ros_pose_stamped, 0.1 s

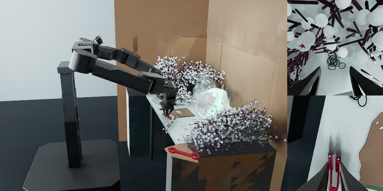R 526 -60 17, -6 16 -98, 94 34 0, 18. L 544 315 22, 6 -1 -100, -27 -96 -1, 52. Camera 138 -1757 787, 13 93 -34, 99 -13 0
right_pose: {position: {x: 0.5257, y: -0.0596, z: 0.0166}, orientation: {x: -0.572, y: -0.816, z: -0.051, w: 0.071}}
right_gripper: {position: 0.0185}
left_pose: {position: {x: 0.5441, y: 0.3153, z: 0.0222}, orientation: {x: -0.990, y: 0.136, z: -0.029, w: 0.000}}
left_gripper: {position: 0.0517}

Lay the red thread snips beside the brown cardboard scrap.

right_pose: {position: {x: 0.5258, y: -0.0597, z: 0.0165}, orientation: {x: -0.572, y: -0.816, z: -0.051, w: 0.071}}
right_gripper: {position: 0.0142}
left_pose: {position: {x: 0.5470, y: 0.3146, z: 0.0227}, orientation: {x: -0.990, y: 0.137, z: -0.033, w: -0.003}}
left_gripper: {position: 0.0526}
